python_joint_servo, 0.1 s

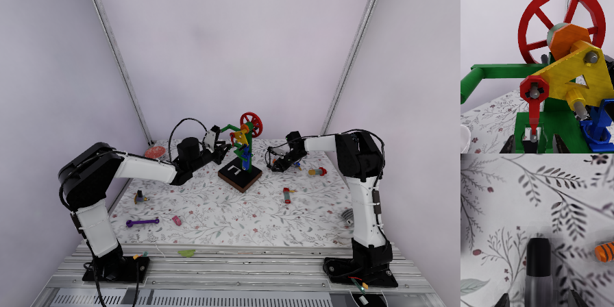R joints 16 129 91 -30 -22 -30, 480 -224 22, 28 45 -85, 74 -66 -10, 46. L joints -41 105 57 44 2 0, 399 38 242, 72 -69 -4, -69 -72 0, 29. Camera -176 4 666, 77 2 -64, 1 -100 -2
right.servo_j([0.273, 2.260, 1.592, -0.516, -0.381, -0.521])
right.gripper.move(0.046)
left.servo_j([-0.716, 1.834, 1.003, 0.771, 0.038, 0.001])
left.gripper.move(0.029)

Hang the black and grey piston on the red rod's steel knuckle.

right.servo_j([0.288, 2.264, 1.587, -0.493, -0.345, -0.488])
right.gripper.move(0.047)
left.gripper.move(0.030)
